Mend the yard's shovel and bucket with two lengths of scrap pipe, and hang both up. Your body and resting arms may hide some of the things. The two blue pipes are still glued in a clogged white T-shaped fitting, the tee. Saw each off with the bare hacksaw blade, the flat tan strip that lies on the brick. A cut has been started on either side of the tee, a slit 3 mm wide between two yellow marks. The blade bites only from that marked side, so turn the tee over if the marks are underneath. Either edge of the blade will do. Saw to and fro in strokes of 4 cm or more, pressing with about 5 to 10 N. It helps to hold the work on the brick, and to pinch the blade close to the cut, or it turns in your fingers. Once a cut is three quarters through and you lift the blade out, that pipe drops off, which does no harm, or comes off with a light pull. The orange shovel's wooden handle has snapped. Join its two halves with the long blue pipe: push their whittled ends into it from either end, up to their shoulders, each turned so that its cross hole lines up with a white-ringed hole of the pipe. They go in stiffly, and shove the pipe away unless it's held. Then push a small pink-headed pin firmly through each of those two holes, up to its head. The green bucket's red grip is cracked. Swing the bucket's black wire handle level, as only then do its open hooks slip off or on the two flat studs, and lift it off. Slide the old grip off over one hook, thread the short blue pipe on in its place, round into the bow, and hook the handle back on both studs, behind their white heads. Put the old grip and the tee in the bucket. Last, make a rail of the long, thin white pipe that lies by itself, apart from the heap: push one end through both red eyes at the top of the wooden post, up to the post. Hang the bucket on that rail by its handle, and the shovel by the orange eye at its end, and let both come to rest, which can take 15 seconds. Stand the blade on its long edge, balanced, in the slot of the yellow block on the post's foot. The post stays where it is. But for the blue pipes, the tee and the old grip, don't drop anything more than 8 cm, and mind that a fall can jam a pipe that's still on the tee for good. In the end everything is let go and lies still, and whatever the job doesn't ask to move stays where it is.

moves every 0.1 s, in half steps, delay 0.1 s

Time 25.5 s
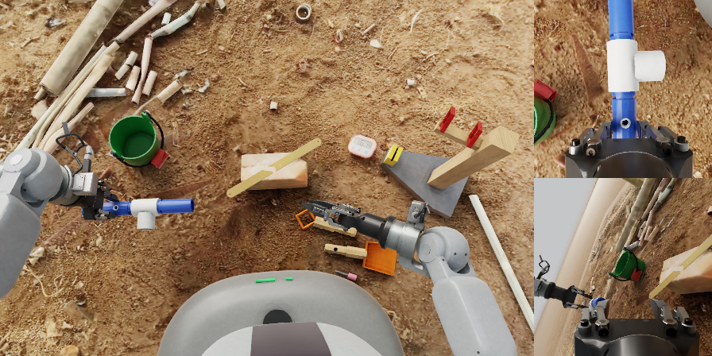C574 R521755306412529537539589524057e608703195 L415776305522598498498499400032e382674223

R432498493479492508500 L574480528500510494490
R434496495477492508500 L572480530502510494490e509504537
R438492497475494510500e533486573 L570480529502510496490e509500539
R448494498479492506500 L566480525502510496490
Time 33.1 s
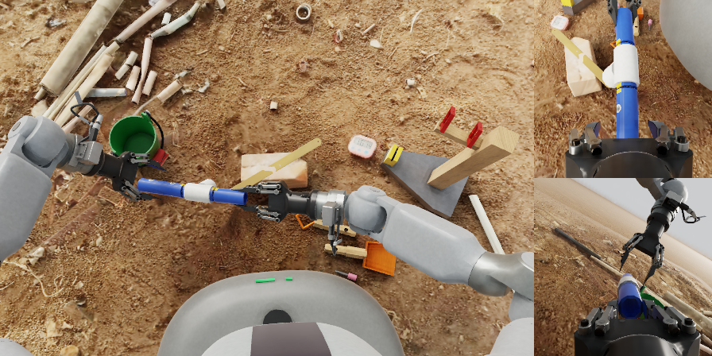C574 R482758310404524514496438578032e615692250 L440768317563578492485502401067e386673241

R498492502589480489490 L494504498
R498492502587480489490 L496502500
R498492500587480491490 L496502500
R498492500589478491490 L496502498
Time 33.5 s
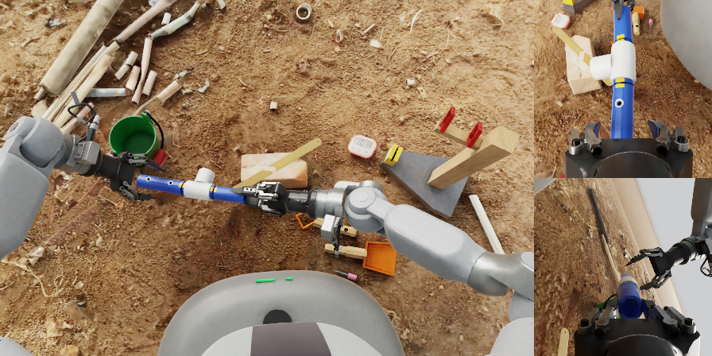C574 R482758310404523515480404521032e615692250 L440768317563578492485502401067e386672242

R500494500551488494490e500502496 L496504498e496488506
R498494500510498499490e501506490 L496504498e496488506
R498492498 L494504498
R496490498 L496504498
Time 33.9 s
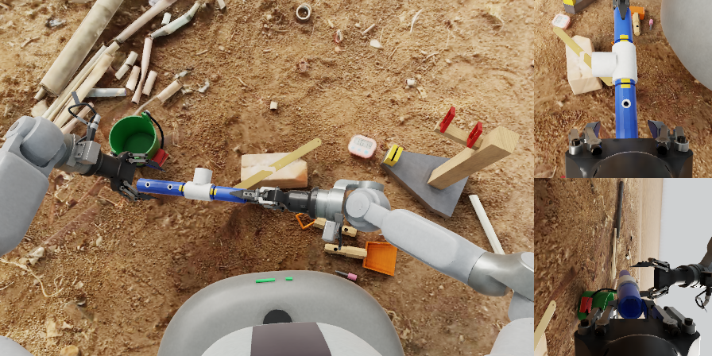C574 R482758310404524515475403499032e615692250 L440768317563578492485502401067e385671242

R498492498 L496502500
R498494498
R500494500 L496502500
R500494500 L496502498
R500494500
R500494500
R500494500
R500496498
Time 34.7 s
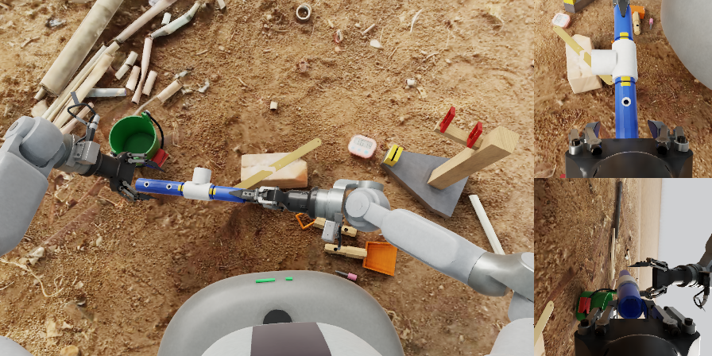C574 R482758310404523515476403499032e615692250 L440768317562578492485502401067e385671242

hold
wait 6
L502504498
L504510496502500500500
L506512494
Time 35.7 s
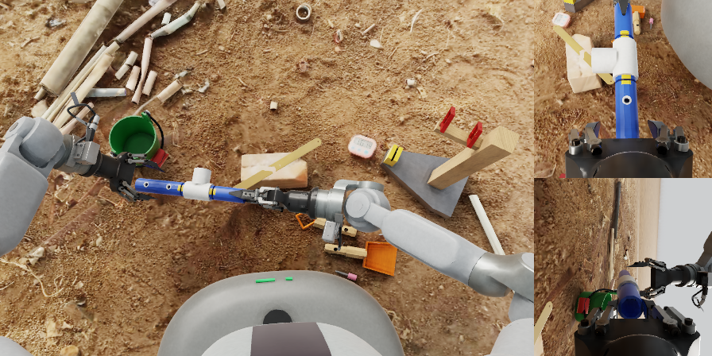C574 R482757310404523515477403499032e615692250 L440769317562578493486502401067e385671242

L507512490502500500500
L504506496502500500460
L502504496502500500460
L502500500502500500460
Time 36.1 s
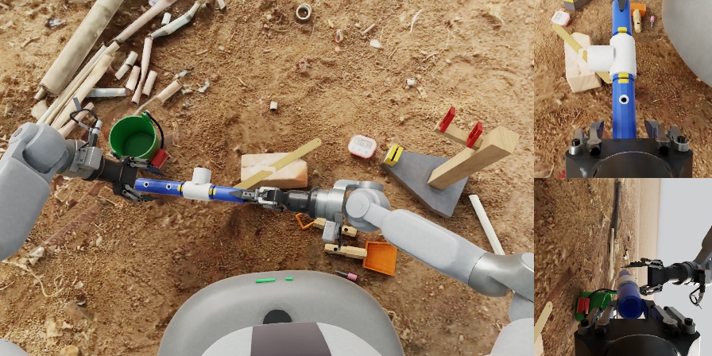C574 R482757310404523515477403499032e615692250 L440770316562578494486504401038e385671241

L500500498500502500462
L500498500500502500469
L502500500500500500469
L502500500500500500469
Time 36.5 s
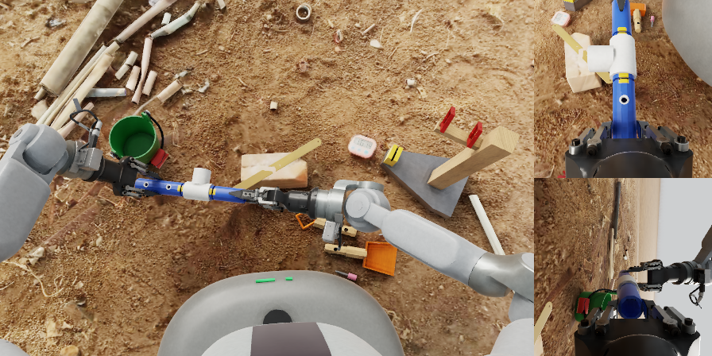C574 R482757309404523515477403499032e615692250 L440771316562578494486504401032e385671241

R500500502500500500516
R500500502500500500516
R500502500500500500514
R500504500500500500505
R500506500
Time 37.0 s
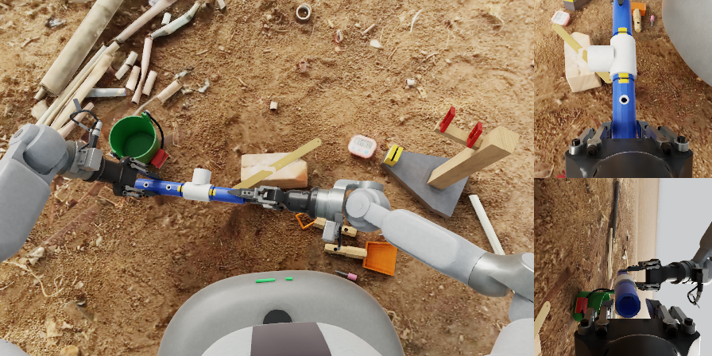C574 R481756310404522515478402499046e615692250 L440771316562578494486504401032e385671241

R502508500
R502508498
R530502496
R561498493
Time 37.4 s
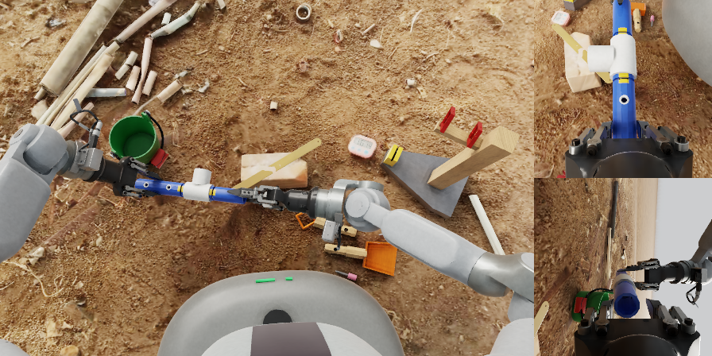C574 R483755310403521515479402499046e617691249 L440771316562578494486504401032e385671241

R581498492498502496500
R553502494 Le496490506
R548512506496508496500 Le495488508
R559518517494514498500
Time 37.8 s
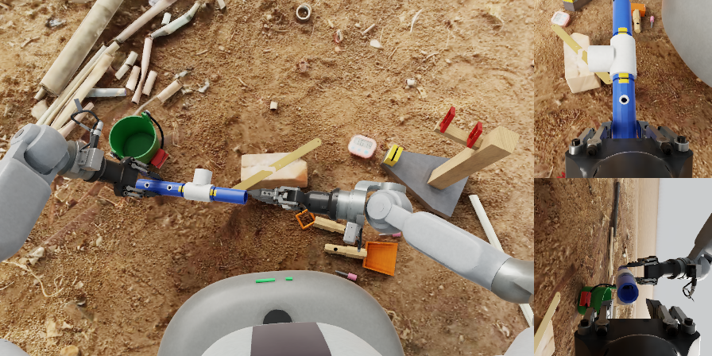C574 R494754310404522518478403500046e623687246 L441771316562578494486503401032e384670241

R575526522494518496500 L498498502
R549520514496510496500 L498498504
R540526521494510496500 L498498504
R548534534494514496500
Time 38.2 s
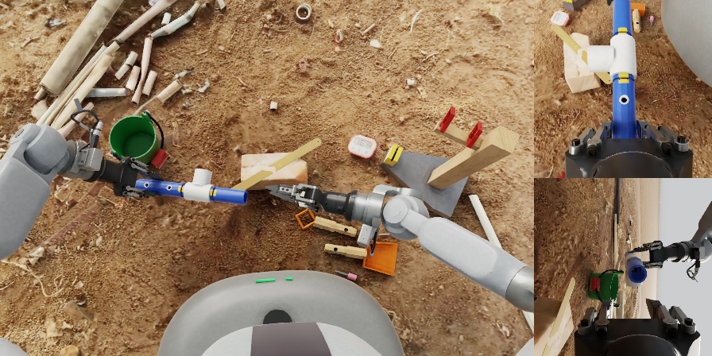C574 R504757314406524526477403506046e626685243 L441771316562578494486504401032e384670242

R559544541494518494500e501508482
R540532525494512496500e499508484
R536530527494510496500
R541536539494514496500
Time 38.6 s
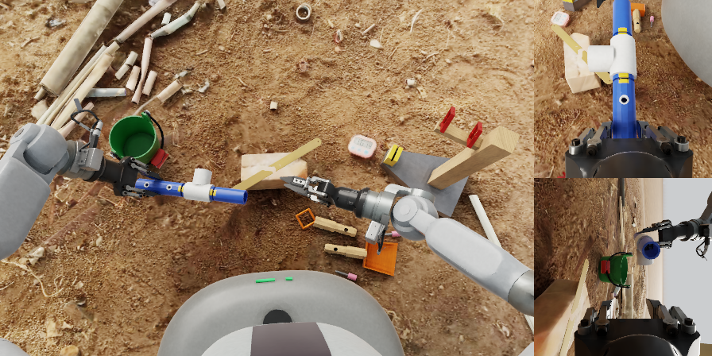C574 R512762321410526534476404511046e626686241 L441771316562578494486504401032e384669242

R551548544494516496500
R532534525496510496500
R530534526494510496500
R537540537494514496500 Le498490506
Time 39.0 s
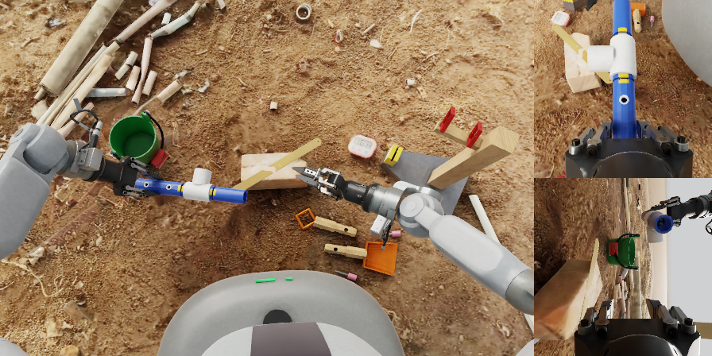C574 R521769329414529542475404516046e625688241 L441771316563578494486504401032e384669242

R547550546492516495500 Le498490506
R530534526494510498500
R530534526496510496500
R537538539494514496500
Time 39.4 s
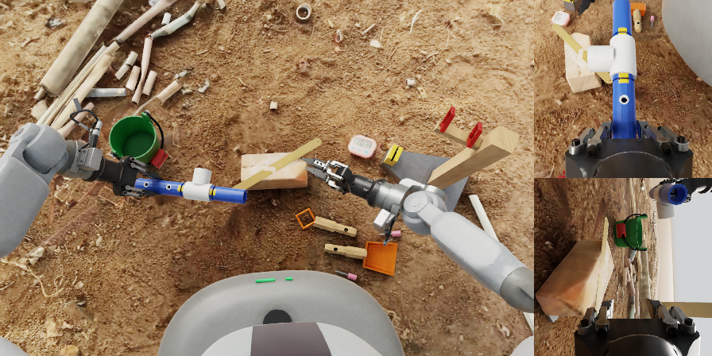C574 R528776336419532548476405522046e622690242 L440771316562578494486504401032e384668242

R543544543494514496500
R530532530496510496500
R524526526496508498500
R522524524496508498500
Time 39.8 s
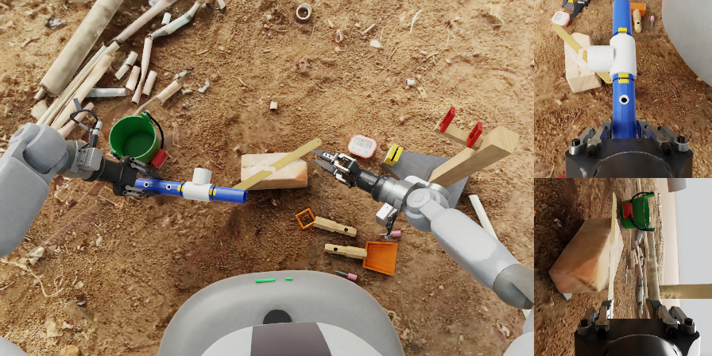C574 R533781342422534553476406526046e620692243 L440771316562578494486504401032e384668242

R524524522496508498500
R519520517496506498500
R517518515498504498500
R513514513498504498500
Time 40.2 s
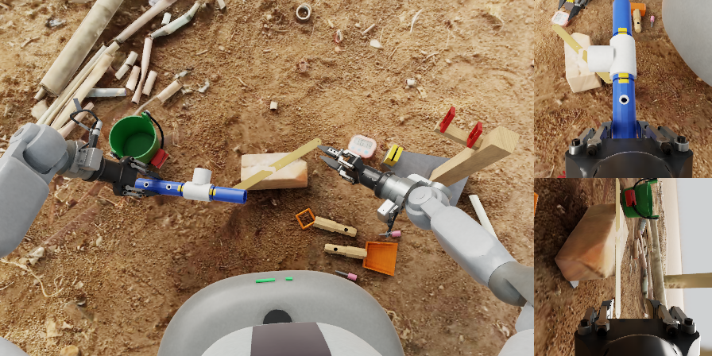C574 R536784346425536556477407528046e618693244 L440771316562578494486504401032e384668242

R511514509
R509512509498504498500
R509512509
R509514509498502498500
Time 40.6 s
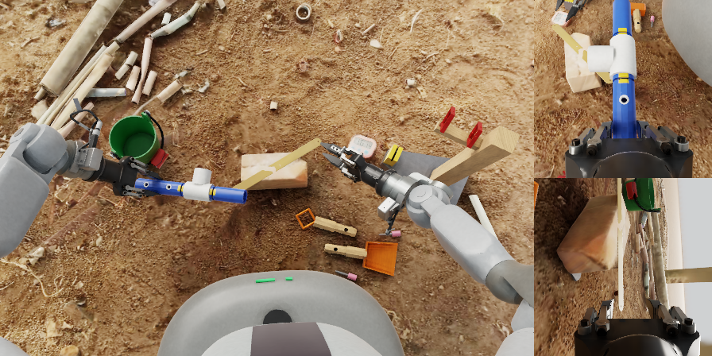C574 R538785348427536558477407529046e617694245 L440771316562578494486504401032e384668242

R508512507
R504506502
R502504498 Le498492504
R502506498 Le498492504
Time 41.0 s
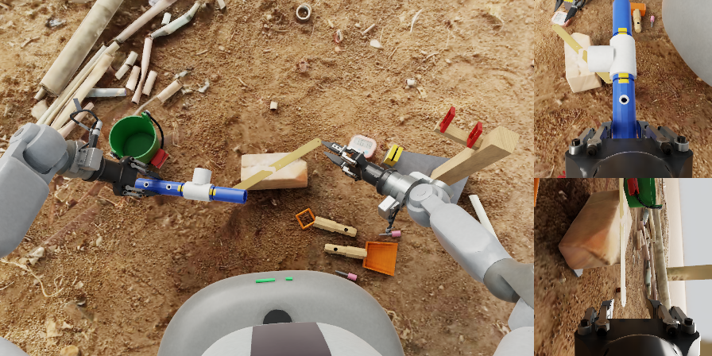C574 R539786349427537558477407529046e616694245 L441771316562578494486504401032e384668243

R502506498
R502506498
R502506498
R502506498
R500504498
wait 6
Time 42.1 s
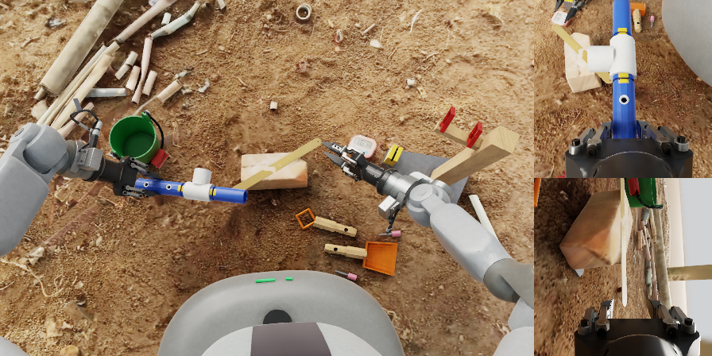C574 R539787349427537558476408530046e615695246 L440771316562578494486504401032e384667243

R487510511
R476518522
R477514518498498500500
R479512512
R485512513
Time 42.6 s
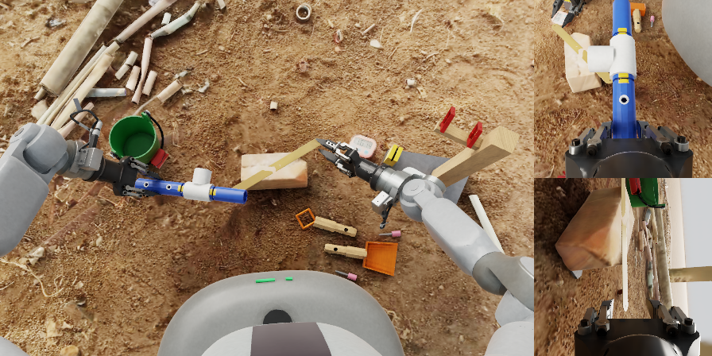C574 R535789352427538557476408530046e611696249 L440771316562578494486504401032e384667243

R481510511
R487506507
R491506507
R491506507
